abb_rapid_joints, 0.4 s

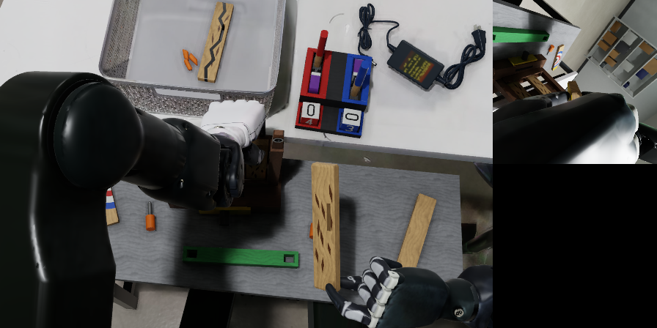R joints -38 -56 66 -22 -77 -5 -51, 267 -51 157, 16 89 -43, -54 45 71, 12, tips -29 91 165, -31 130 175, -32 98 117, -51 101 113, -69 103 108. L joints -114 21 -138 -12 -98 15 45, 474 53 117, 0 -27 -96, 100 4 -1, 23, tips -12 99 168, -14 142 178, 0 104 118, 20 108 119, 38 109 119. Camera 150 50 875, 36 3 -93, 8 -100 0
T_ROB_R: MoveAbsJ [-38.1,-55.8,66.0,-22.3,-76.9,-4.5,-50.7], vmax, fine, tool0;
T_ROB_R: g_MoveTo 12.2;
T_ROB_R: Set_thumb [-28.8,90.8,165.4];
T_ROB_R: Set_index [-30.9,129.7,174.5];
T_ROB_R: Set_middle [-32.5,97.8,116.8];
T_ROB_R: Set_ring [-51.2,100.5,112.9];
T_ROB_R: Set_little [-68.8,102.9,107.6];
T_ROB_L: MoveAbsJ [-113.6,21.1,-137.5,-12.0,-98.3,15.3,44.9], vmax, fine, tool0;
T_ROB_L: g_MoveTo 23.4;
T_ROB_L: Set_thumb [-12.2,98.6,167.9];
T_ROB_L: Set_index [-13.9,142.0,178.0];
T_ROB_L: Set_middle [0.2,104.3,117.6];
T_ROB_L: Set_ring [19.8,107.6,119.2];
T_ROB_L: Set_little [37.6,109.4,119.4];

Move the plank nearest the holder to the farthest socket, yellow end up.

T_ROB_R: g_MoveTo 0.0;
T_ROB_R: Set_thumb [-28.9,90.6,165.5];
T_ROB_R: Set_index [-30.9,129.8,174.6];
T_ROB_L: MoveAbsJ [-112.9,20.1,-138.2,-11.4,-98.2,14.5,45.5], vmax, fine, tool0;
T_ROB_L: g_MoveTo 29.5;
T_ROB_L: Set_thumb [-12.1,99.3,167.7];
